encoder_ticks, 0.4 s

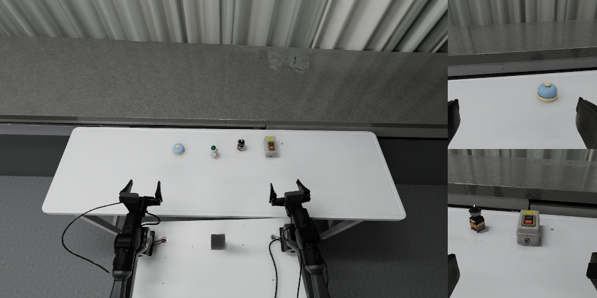R joints 7 0 0 0 15 -1, 173 -269 156, 97 9 -21, 9 -100 0, 100. L joints -1 0 3 -7 12 5, 184 277 174, 99 -6 -14, -7 -99 -7, 100. Camera -170 -17 1029, 51 -2 -86, -3 -100 0
2129,2047,2048,2051,2221,2034,100,2041,2051,2085,1973,2181,2100,100

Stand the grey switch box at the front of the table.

2127,2269,1962,2048,2224,2042,80,2041,2051,2085,1973,2181,2100,100
